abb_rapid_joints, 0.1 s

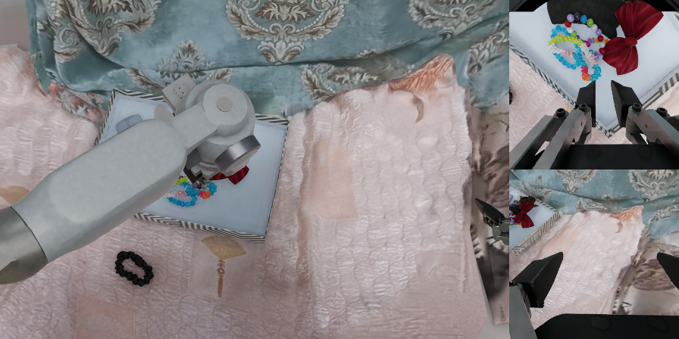R joints -105 43 56 127 46 -35 -7, 413 -326 260, 77 22 -59, 28 -96 1, 98. L joints -5 -67 59 -77 -145 3 -74, 549 70 110, 21 4 -98, 48 -87 7, 20. Camera 120 58 1055, 41 -5 -91, -13 -99 0
T_ROB_R: MoveAbsJ [-104.7,43.1,56.1,127.4,45.7,-34.6,-6.8], vmax, fine, tool0;
T_ROB_R: g_MoveTo 98.4;
T_ROB_L: MoveAbsJ [-4.8,-67.3,58.6,-77.5,-144.8,2.7,-74.2], vmax, fine, tool0;
T_ROB_L: g_MoveTo 20.2;

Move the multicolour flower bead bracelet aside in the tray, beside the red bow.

T_ROB_L: MoveAbsJ [-2.3,-70.2,59.4,-71.6,-144.0,0.0,-72.8], vmax, fine, tool0;
T_ROB_L: g_MoveTo 19.6;
